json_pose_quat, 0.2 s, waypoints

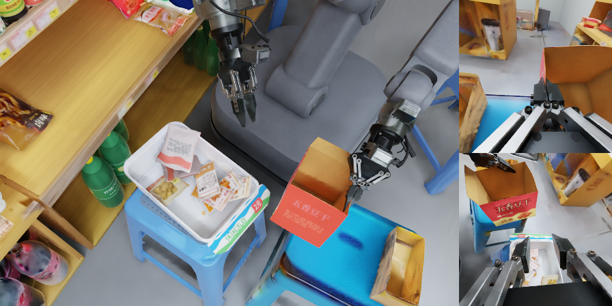R 376 118 279, 39 65 -65, 87 -4 49, 36. L 368 385 187, 94 14 -32, 18 -98 10, 2. Camera 762 372 960, -38 -30 -88, -64 77 2
{"right": {"position": [0.376, 0.118, 0.279], "rotation": [0.067, -0.590, -0.691, -0.412], "gripper": 0.036}, "left": {"position": [0.368, 0.385, 0.187], "rotation": [0.010, -0.805, -0.102, -0.584], "gripper": 0.002}}

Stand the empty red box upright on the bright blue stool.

{"right": {"position": [0.372, 0.083, 0.271], "rotation": [0.061, -0.628, -0.659, -0.409]}, "left": {"position": [0.372, 0.411, 0.176], "rotation": [0.018, -0.830, -0.099, -0.549], "gripper": 0.000}}
